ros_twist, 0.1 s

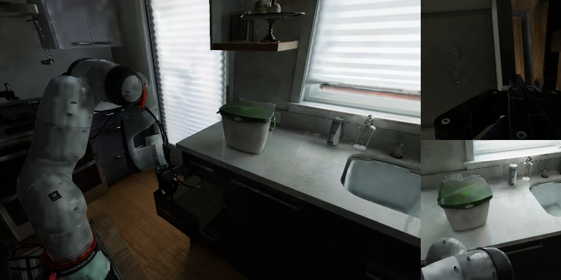R 411 141 -170, 0 -27 -96, -100 -5 2, 1. Camera 23 -579 557, 61 66 -45, 73 -69 -2

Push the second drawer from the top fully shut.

twist: {linear: {x: -0.041, y: -0.004, z: -0.107}, angular: {x: -0.05, y: -0.01, z: 0.09}}
gripper: {position: 0.000}
